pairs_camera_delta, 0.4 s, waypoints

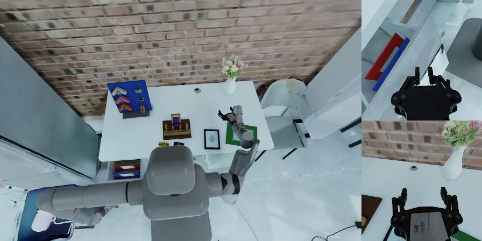R 283 -61 1165, -27 -67 69, 96 -27 12, 70. L -355 445 1215, 48 -38 79, 60 80 2, 18. Camera 1220, -1 -47 -88

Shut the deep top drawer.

L: position x=+3 y=+11 z=+25 rotation rx=+3.7 ry=-0.8 rz=-4.0 grip=+2
